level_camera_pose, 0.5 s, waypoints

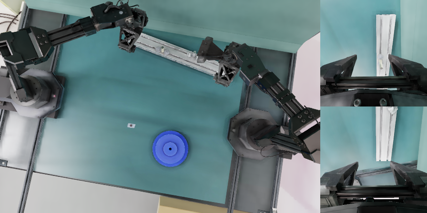R 235 959 239, 0 100 0, 36 0 93, 72. L -100 960 365, 2 100 0, 38 -1 92, 73. Camera 1115, 0 99 11, 100 0 0
R559740310500600500536500593072 L475740341502600500538499592073

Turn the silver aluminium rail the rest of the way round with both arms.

R559739309500600500536500593074 L474740341502600500538499593074
